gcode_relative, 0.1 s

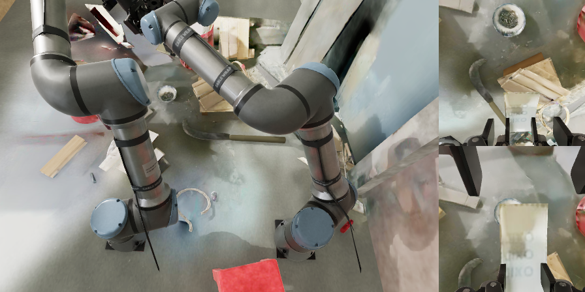R 624 174 318, 9 14 -98, 93 -35 4, 39. L 650 253 373, -14 -48 -86, 94 -35 4, 64. Camera -178 -17 1019, 48 0 -87, 4 -100 2

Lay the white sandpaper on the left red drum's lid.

T1 G91 G1 X0.0 Y0.0 Z0.0 A0.0 B0.0 C0.0 S0.5
T2 G91 G1 X-0.4 Y-3.1 Z-5.4 A0.0 B0.0 C0.0 S64.3
